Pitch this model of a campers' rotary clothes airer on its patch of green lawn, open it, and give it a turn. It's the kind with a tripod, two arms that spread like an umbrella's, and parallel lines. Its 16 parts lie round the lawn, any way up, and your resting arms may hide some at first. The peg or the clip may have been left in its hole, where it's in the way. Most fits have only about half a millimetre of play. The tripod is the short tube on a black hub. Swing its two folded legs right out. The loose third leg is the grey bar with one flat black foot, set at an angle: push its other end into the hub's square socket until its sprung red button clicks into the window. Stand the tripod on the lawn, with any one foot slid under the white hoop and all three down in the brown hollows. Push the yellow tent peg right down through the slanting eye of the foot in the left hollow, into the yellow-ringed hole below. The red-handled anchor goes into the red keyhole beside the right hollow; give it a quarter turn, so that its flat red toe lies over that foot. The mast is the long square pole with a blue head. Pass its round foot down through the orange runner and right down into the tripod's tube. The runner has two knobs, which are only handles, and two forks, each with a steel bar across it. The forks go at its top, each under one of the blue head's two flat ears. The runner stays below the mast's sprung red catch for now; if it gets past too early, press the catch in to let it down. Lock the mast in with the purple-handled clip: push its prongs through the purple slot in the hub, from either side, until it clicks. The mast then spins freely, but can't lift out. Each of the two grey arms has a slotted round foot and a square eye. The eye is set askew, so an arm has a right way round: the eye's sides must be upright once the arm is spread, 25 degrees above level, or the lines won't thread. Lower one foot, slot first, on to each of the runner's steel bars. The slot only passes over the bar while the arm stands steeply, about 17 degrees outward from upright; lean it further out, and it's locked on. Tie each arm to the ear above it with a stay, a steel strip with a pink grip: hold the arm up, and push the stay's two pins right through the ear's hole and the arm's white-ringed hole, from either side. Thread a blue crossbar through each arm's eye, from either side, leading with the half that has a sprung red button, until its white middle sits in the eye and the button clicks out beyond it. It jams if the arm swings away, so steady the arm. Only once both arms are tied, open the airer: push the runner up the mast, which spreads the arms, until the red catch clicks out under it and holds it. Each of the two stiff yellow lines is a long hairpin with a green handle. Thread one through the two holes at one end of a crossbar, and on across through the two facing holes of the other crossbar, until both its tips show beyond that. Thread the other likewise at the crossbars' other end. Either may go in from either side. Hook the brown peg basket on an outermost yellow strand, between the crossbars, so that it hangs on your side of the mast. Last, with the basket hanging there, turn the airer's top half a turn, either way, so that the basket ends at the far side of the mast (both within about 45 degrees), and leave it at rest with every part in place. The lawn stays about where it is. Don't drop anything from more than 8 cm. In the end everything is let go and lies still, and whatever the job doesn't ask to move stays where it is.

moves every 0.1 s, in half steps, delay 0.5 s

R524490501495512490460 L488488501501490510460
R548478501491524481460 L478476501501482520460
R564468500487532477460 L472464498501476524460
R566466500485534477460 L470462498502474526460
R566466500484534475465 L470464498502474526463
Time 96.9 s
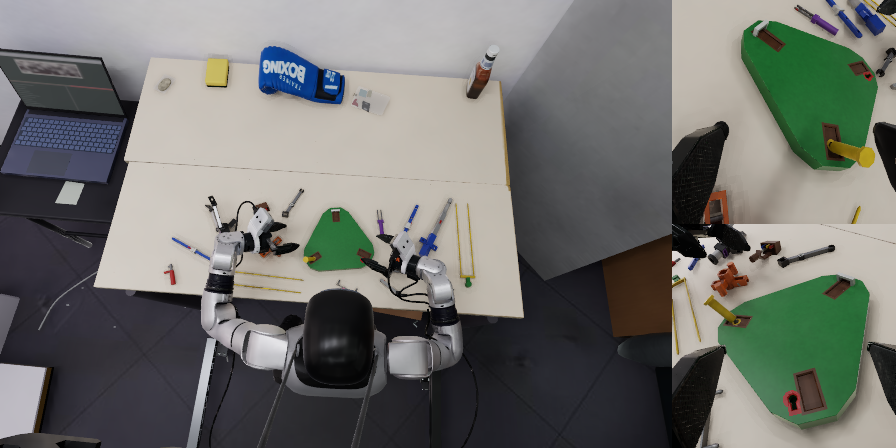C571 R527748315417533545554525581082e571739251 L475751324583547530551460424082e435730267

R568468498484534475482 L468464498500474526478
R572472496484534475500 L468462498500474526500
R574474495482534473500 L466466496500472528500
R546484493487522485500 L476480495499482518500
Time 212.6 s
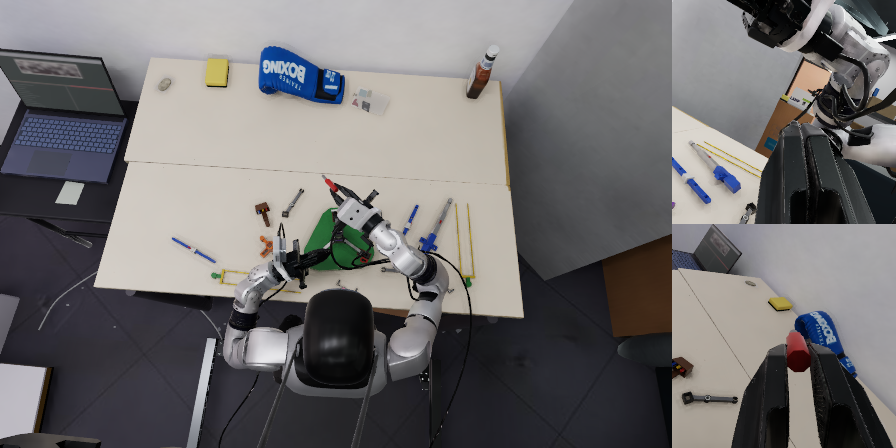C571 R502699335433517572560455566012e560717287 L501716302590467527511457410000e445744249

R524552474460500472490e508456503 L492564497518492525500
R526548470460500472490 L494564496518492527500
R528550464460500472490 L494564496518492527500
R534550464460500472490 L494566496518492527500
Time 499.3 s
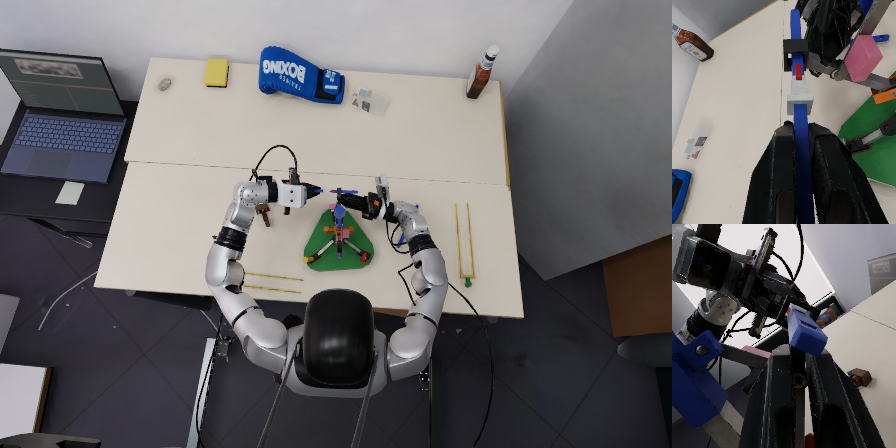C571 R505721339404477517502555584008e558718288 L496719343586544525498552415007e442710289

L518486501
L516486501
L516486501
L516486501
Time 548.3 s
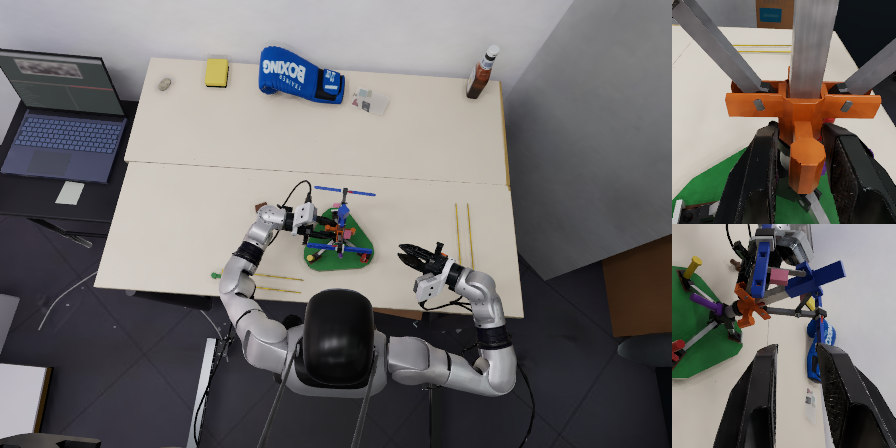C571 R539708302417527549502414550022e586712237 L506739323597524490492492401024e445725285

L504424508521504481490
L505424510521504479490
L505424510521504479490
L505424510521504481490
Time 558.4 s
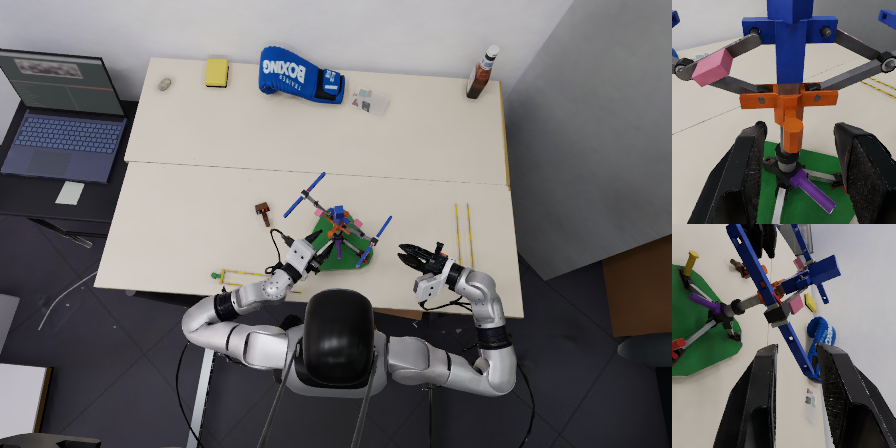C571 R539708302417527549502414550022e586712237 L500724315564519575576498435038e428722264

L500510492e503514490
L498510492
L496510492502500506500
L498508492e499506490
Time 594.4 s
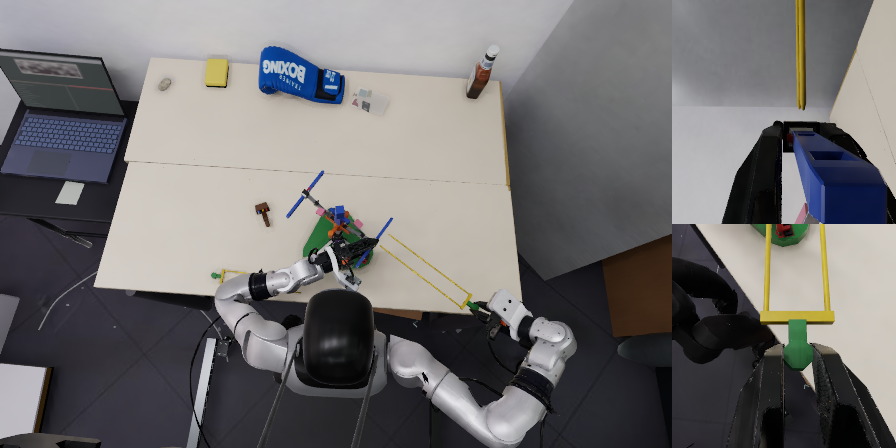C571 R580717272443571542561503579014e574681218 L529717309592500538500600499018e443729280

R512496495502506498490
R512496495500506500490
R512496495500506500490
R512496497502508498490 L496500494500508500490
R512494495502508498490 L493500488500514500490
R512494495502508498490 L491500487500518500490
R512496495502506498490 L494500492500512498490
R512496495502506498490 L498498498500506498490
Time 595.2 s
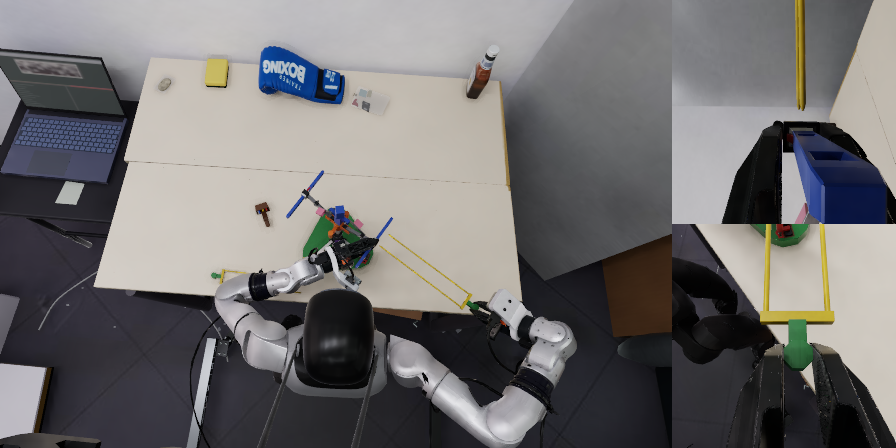C571 R580717272443570542561503579014e574681218 L529717309592500539500600499018e443729280

R512496495500506500490
R512496495500508500490
R514496497502508498490
R514496495502508498490
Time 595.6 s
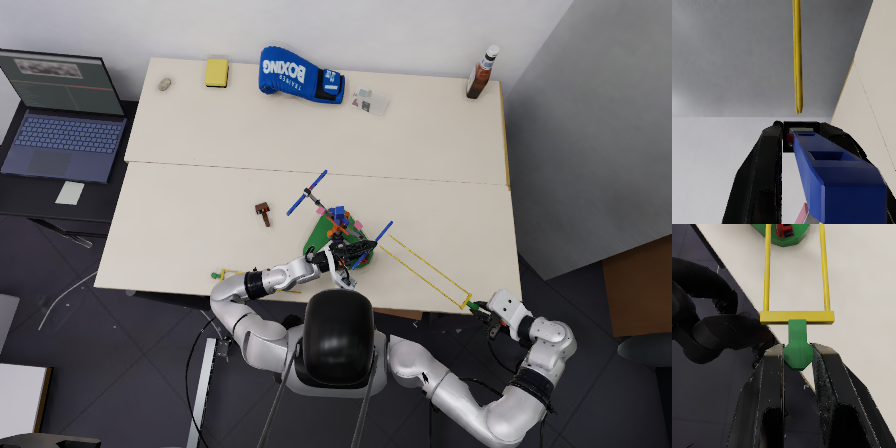C571 R580717272443570542561502579014e575681218 L527717307595500531500600500018e441727279

R514496495502508498490
R512496495502508498490
R512496495502508498490
R512496495502506498490
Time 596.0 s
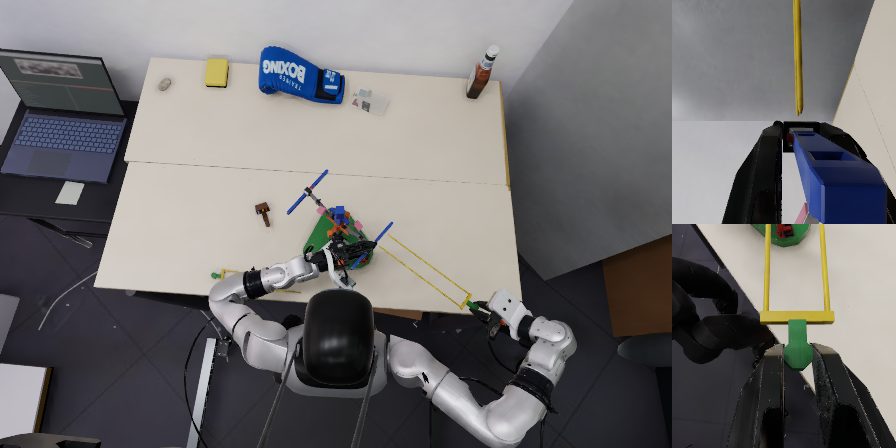C571 R580717272442570542561503579014e575681218 L527717307595500530500600500018e440727279

R512496495500506500490
R512496495500506500490
R514496495502508498490
R514496495502508498490
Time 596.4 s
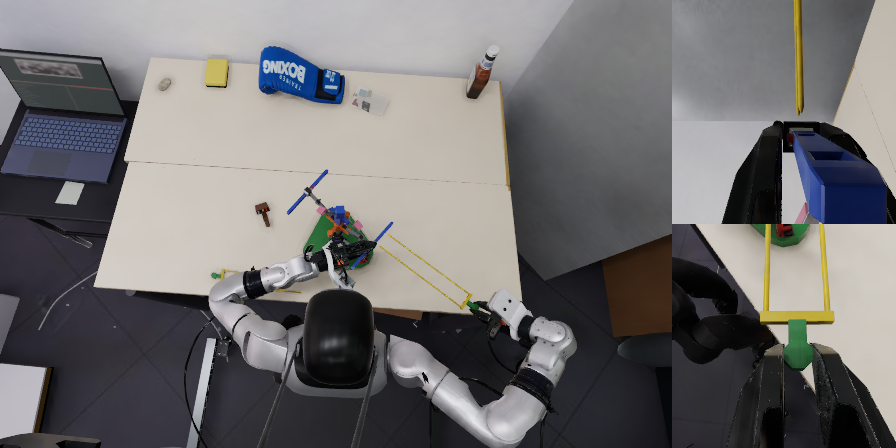C571 R580717272443570542561502579014e575681218 L527717307595500530500600500018e440727279

R512496495502508498490
R512496495500506500490
R512496495500506500490
R512496495502508498490
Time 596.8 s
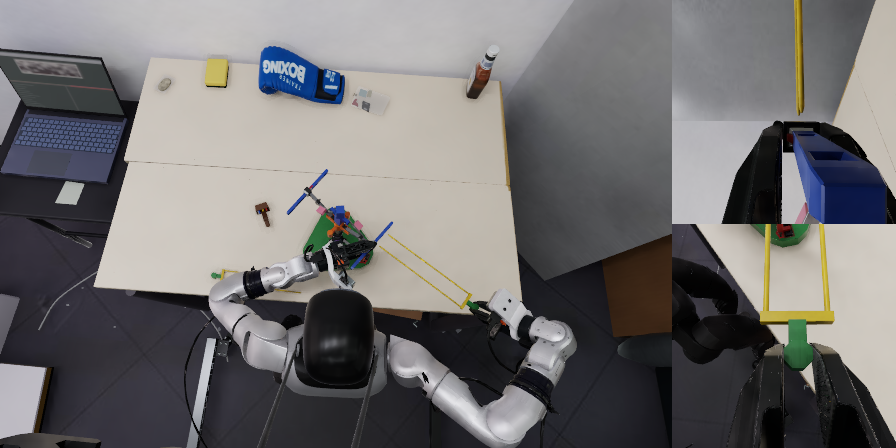C571 R580717272443570542561503579014e575681218 L527717307595500530500600500018e440727279

R512496495502508498490
R512496495502508498490
R512496497500506500490
R512496497500506500490
R512496495502508498490
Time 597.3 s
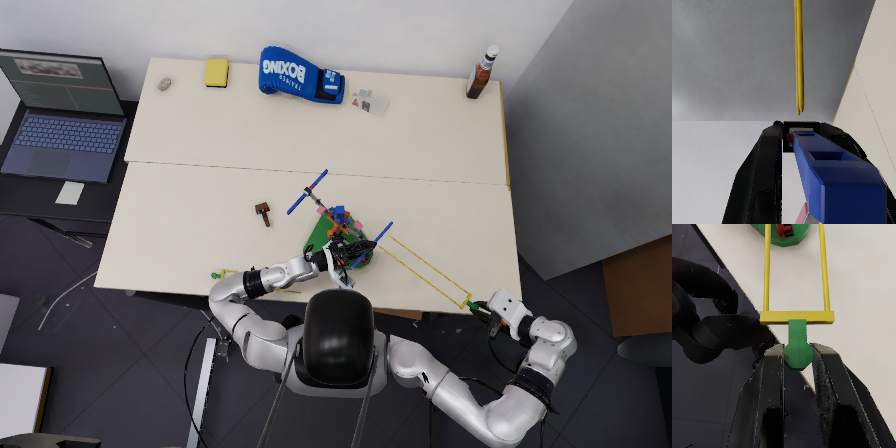C571 R580717272443570542561503579014e575681218 L527717307595500530500600500018e440727279

R514494495502508498490
R512496495502508498490
R512496497502506500490
R512496497502506498490
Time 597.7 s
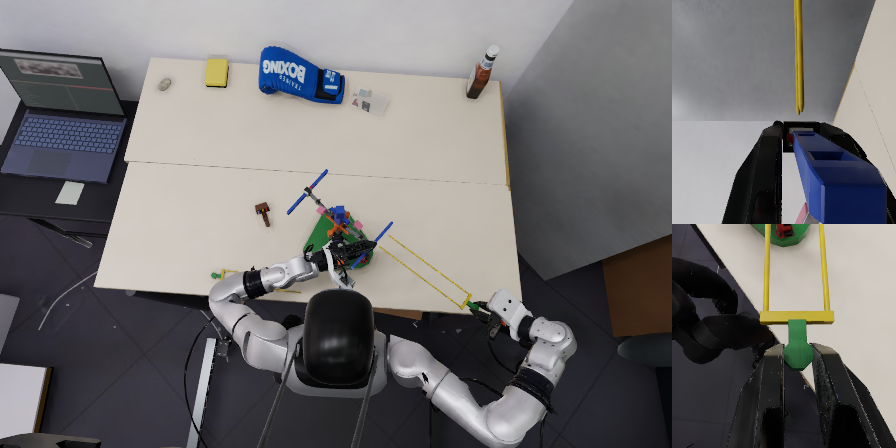C571 R580717272442570542561503579014e574681218 L527717307595500530500600500018e440727279

R512496495502506498490
R512496495502508498490
R512496495500508498490
R510494497502510500490
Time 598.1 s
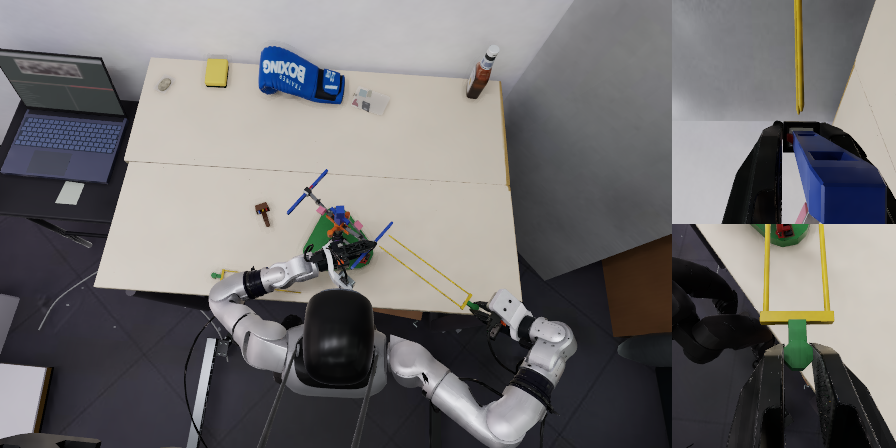C571 R580717272443570542561502579014e574681218 L527717307595500530500600500018e440727279

R508494502504514500490
R508494502504512500490
R508494500502510498490
R510494497502508498490
R510494497502508498490
R512494495502508500490
R512494495502506500490
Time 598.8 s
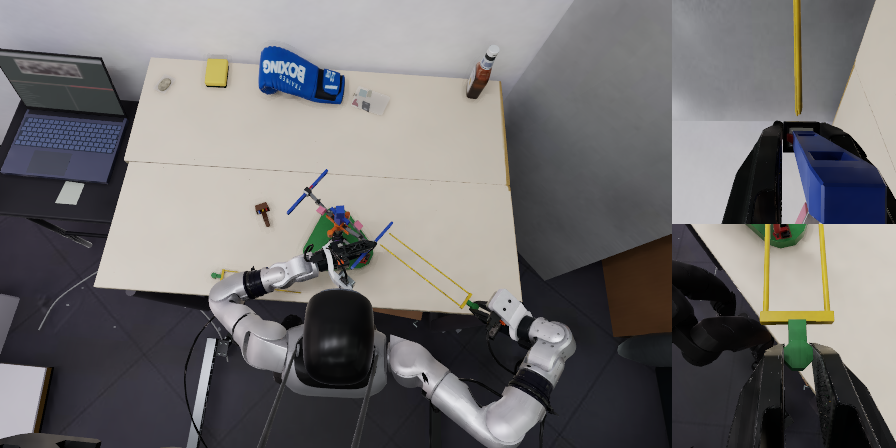C571 R579717272444570544563502578014e574681218 L527717307595500530500600500018e440727279

R512494495502506500490
R514496497502508498490
R512496497502508498490
R512496497502508498490
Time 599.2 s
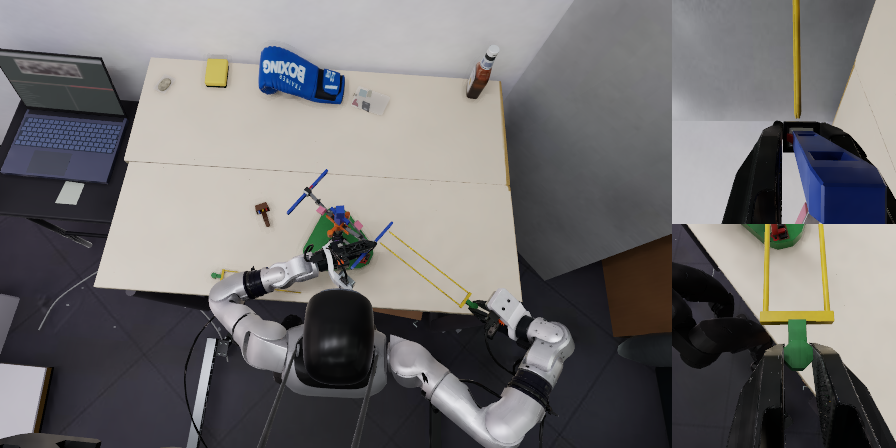C571 R579717273444570544563502577014e574681217 L527717307595500530500600500018e440727279

R512496495502506500490
R512494495502506500490
R512494495502508498490
R514494495502508498490
R516494495502508498490
R514494495500506500490
R514494497502506498490
R514494497502506498490
R514494497502508498490
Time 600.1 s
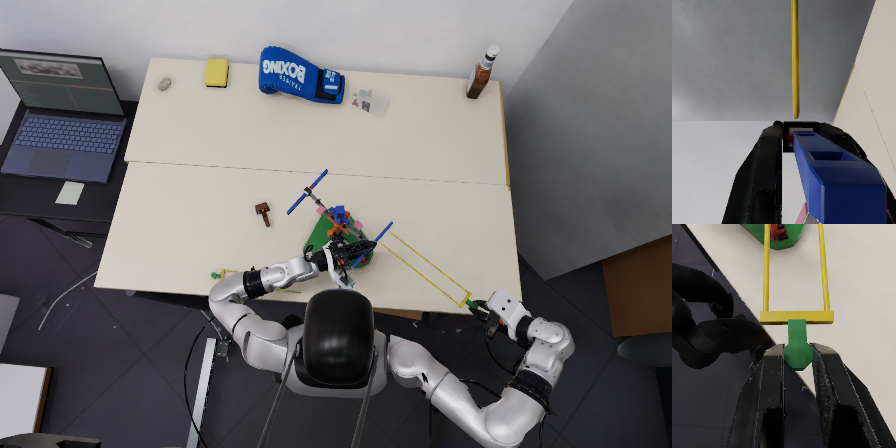C571 R579717272444570545564502577014e574681217 L527717307595500530500600500018e440727279

R514494497502508498490
R512494497502508498490
R512496495502506498490
R512496495502506500490
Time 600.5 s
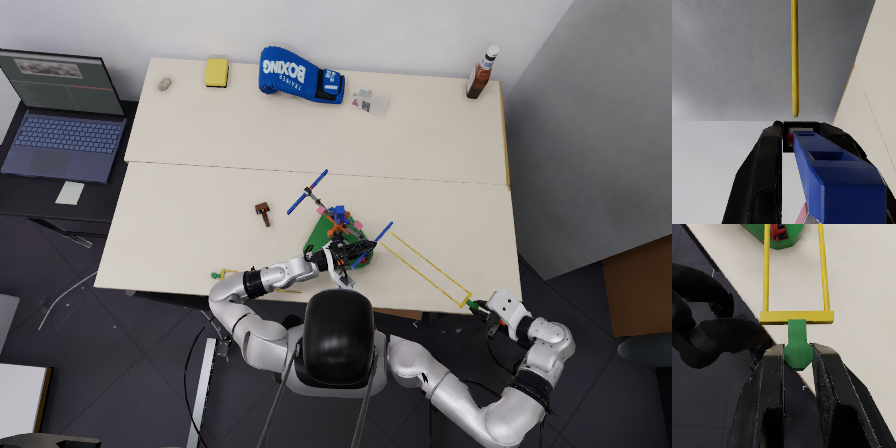C571 R580717272444570544563502577014e574681217 L527717307595500530500600500018e440727279

R512496495502506500490
R514496495502508500490
R512496495502508498490
R512494497502508498490
R512494495502506498490
R512494495500506500490
R512496497500506500490
R512494497502508498490
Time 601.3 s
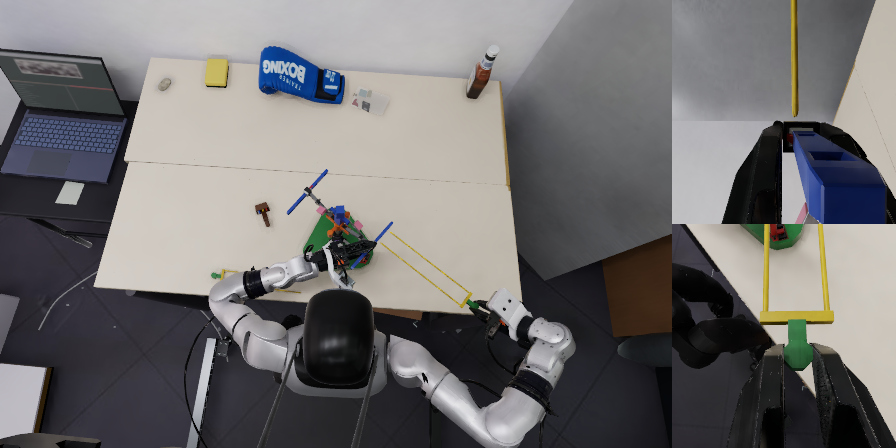C571 R580717272444570544563501577014e574681217 L527717307595500530500600500018e440727279

R512492495502508498490
R512492495502508498490
R510494495502508498490
R512496495502508498490
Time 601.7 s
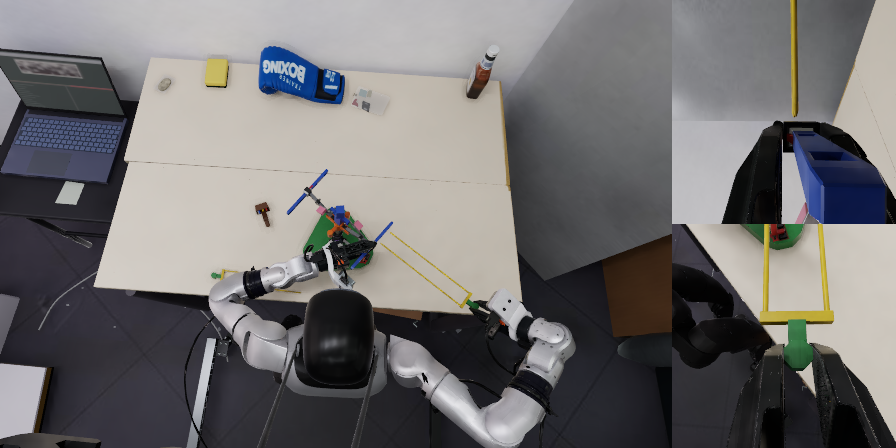C571 R580717272444570544563502577014e574681217 L527717307595500530500600500018e440727279

R512496495500508500490
R512496495500506500490
R512496495500508500490
R512494497502508498490
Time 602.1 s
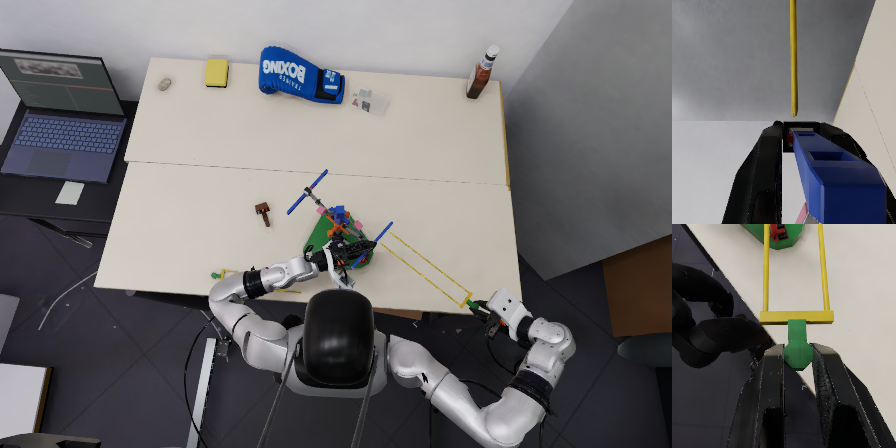C571 R580717272444570544563501577014e574681217 L527717307595500530500600500018e440727279

R512494497502508498490
R512494495502506498490
R512494495502506500490
R512496495502508500490
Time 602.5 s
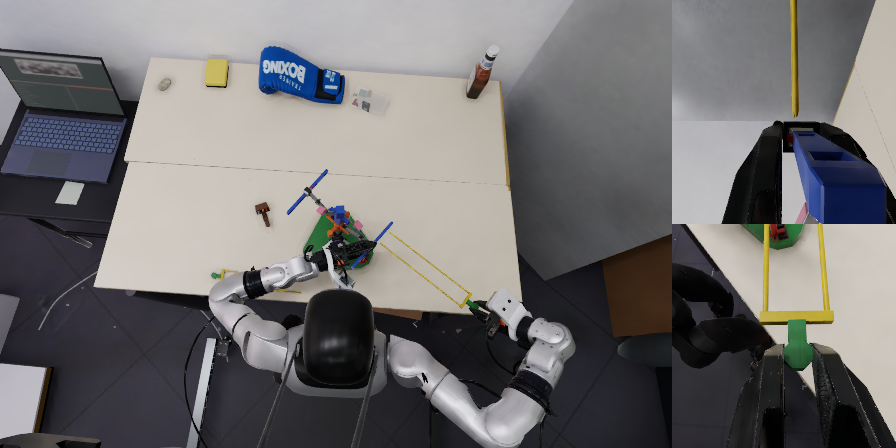C571 R579717272444570544564502577014e574681218 L527717307595500530500600500018e440727279

R514496495502508498490
R512496495502508498490
R516496501502506498490
R521496509502506500490
R525494512500506500490
R527492514502508498490
R521492509502508498490
R514492505502508498490
R510494499502508498490e490482501
R506494496502508498490e488480497
R500492496504506498490
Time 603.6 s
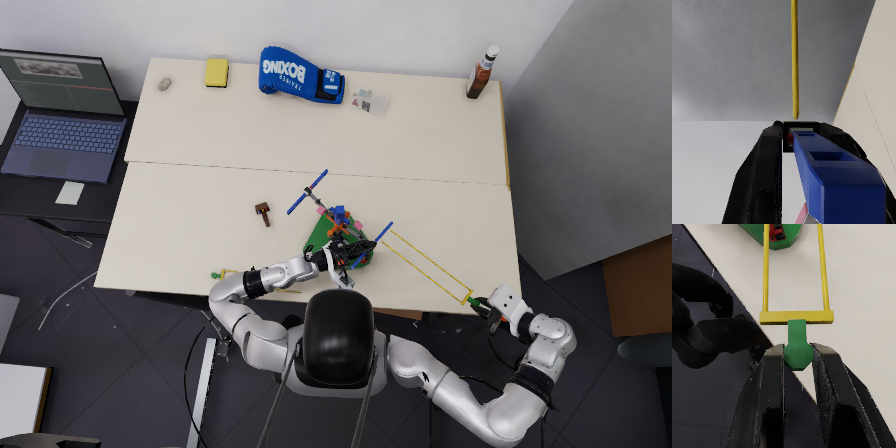C571 R581717275444570544563502578014e575681219 L527717307595500530500600500018e440727279

R500490498506506498490
R500492498504506498490
R502494500504508498490
R500494502502508500490
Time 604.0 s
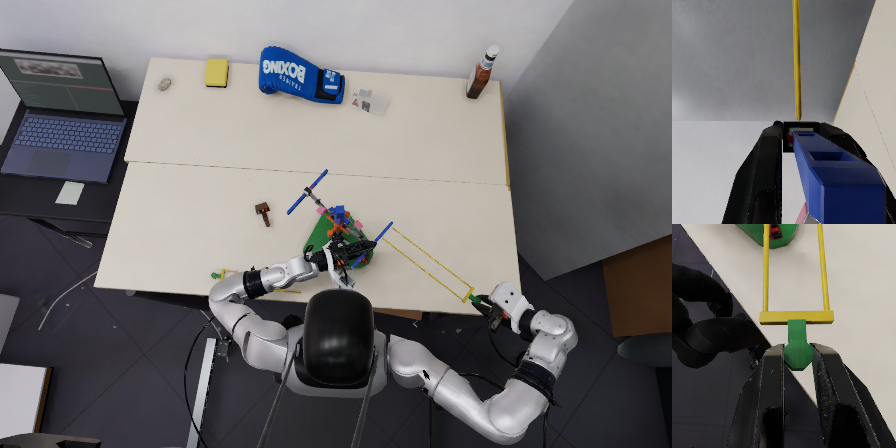C571 R581717275444571543564504577014e575680220 L527717307595500530500600500018e440727279

R498494504502506500490
R496494506502506500490
R492494506504506498490e488482499 L500504496
R492494506504504500490e488482501 L502504496
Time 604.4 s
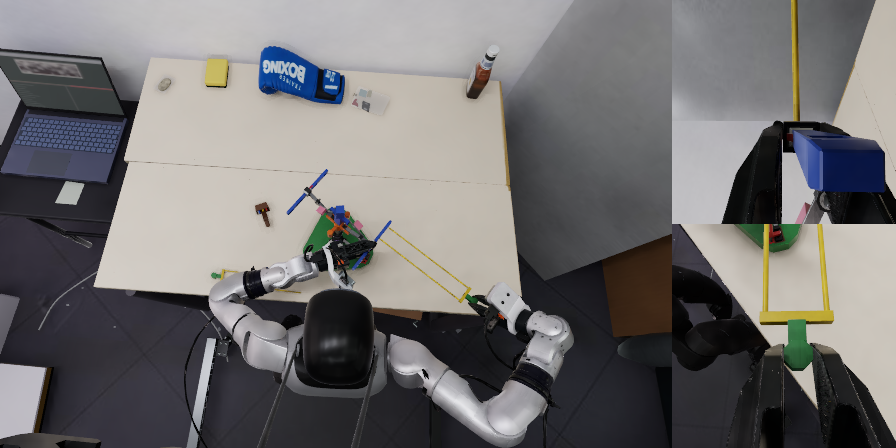C571 R579717275445571544564502577014e574679220 L527717308595500531501600499018e440727279

R495490508506502500490 L502504494
R498488508508502500490 L502506494
R498488508508502500490 L502506492
R500490506506500502490 L503506492
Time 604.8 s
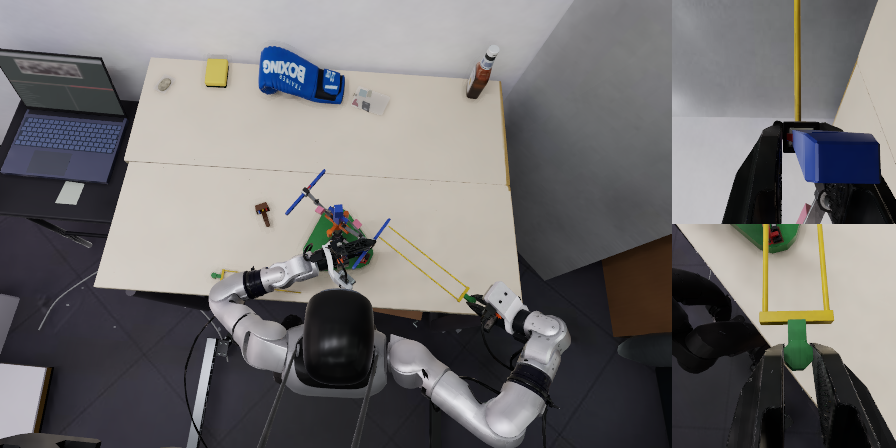C571 R578717275446571545566503575014e573678219 L527716308595499532501600500018e440727279

R500490506506500502490 L503506492
R500490506506500502490 L503506492
R500490506506502502490 L503506492
R500490506506502502490 L503506492
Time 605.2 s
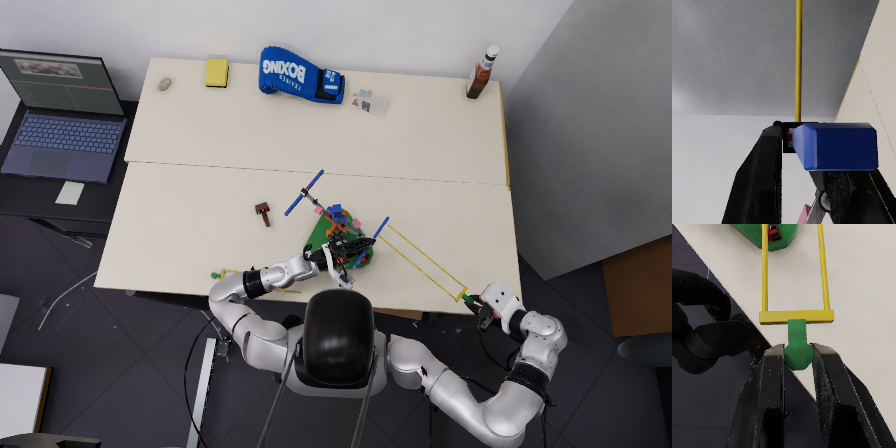C571 R577717276447572545567502575014e572676220 L527716309595498533502600500019e440727279

R500490506506500502490 L503506492
R500490506506500502490 L502506492
R500490506506500502490 L502504492
R500490506506502500490 L502504492
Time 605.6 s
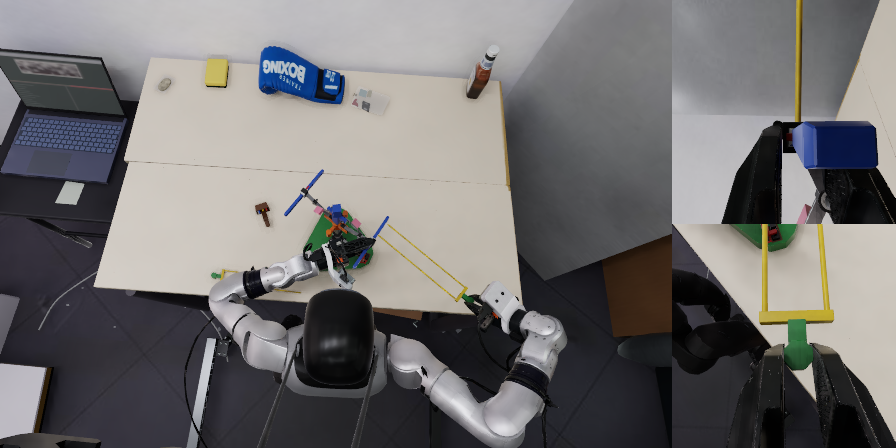C571 R577717276447572545566503575014e572676220 L527716309595498533502600500019e440727279

R500490506506502500490 L502506492
R500490506506500502490 L502504492
R500490506506500502490 L502504492
R500490506506500502490 L502504492
R500490506506502502490 L502504494
R500490506506500502490 L502504492
R506486504506500500490 L502504496
R512482501504498496490 L502502498
R516480501504498494490
R520478499504498494490
R518482499504498494490
R520482497504500494490
R522484495502500492490
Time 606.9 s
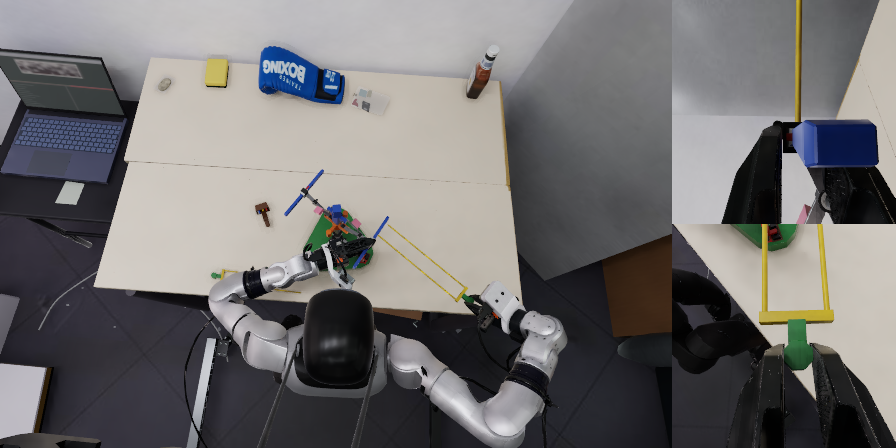C571 R578717276447572544566503575014e572676220 L527716309595499532501600500019e440726279

R522486493500500492490 L498498504
R522490495500504492490e494488506 L497496508
R520492495502506494490e492488502 L496496506
R516492497504508496490 L496496506
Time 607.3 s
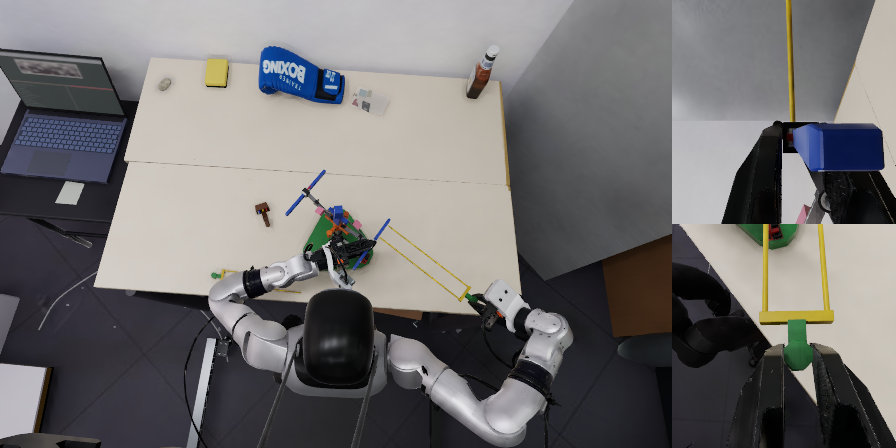C571 R579715276447573543564501577014e573675221 L527716308595500530500600500018e440726279

R516488499506508496490 L496496506
R516492497502508496490 L496496506
R514492495502508498490 L496496506
R514492495502508498490 L498496506
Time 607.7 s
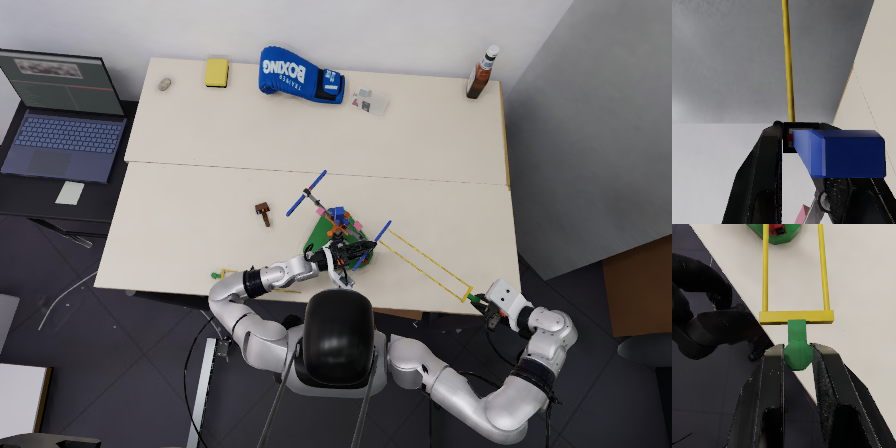C571 R580714275447575539561502579014e573675222 L527717307596500529500600499018e440726279

R516492497504508498490 L498498504
R516492497502508496490
R516492497502508496490
R516492497502508496490
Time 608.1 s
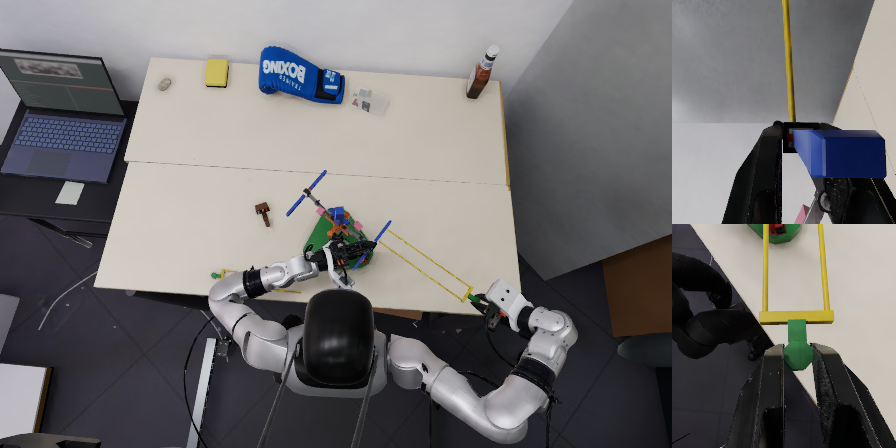C571 R580714275447575540561501579015e573674222 L527717307596500529500600499018e440726279

R516492497504508498490
R516492495502508498490
R510494497502506498490
R510496497
R508496498
R508496496
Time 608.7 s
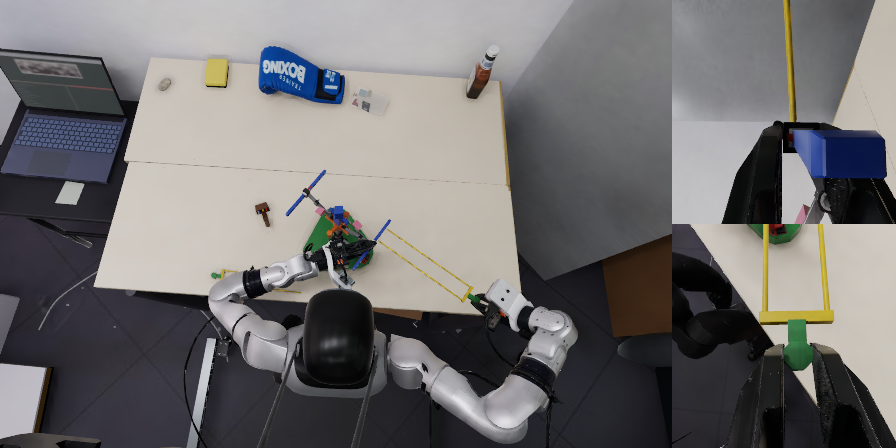C571 R580714275448575541562500579015e572674222 L527717308595500530500600499018e440726279

R508496496
R508496498
R508496498
R508496498
R508496498
R508496498
R508496498
R506496498
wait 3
